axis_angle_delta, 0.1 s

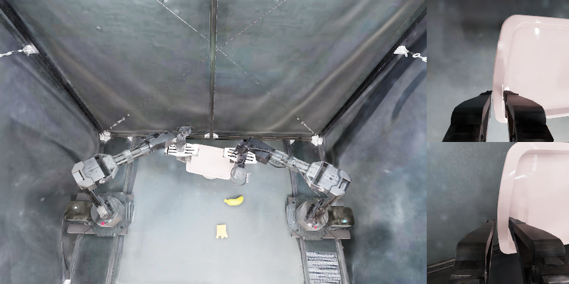R 229 -107 149, 3 21 -98, 12 97 21, 14. L 229 111 149, -5 -21 -98, -12 -97 21, 13. Camera -217 0 1250, 45 -1 -89, 2 -100 2

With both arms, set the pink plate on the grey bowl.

right position: 2.1 0.0 -1.5; rotation: 0.26 0.22 0.94 2.1; gripper: 0.0
left position: 1.6 -0.4 -1.4; rotation: -0.20 -0.21 0.96 2.0; gripper: 0.0
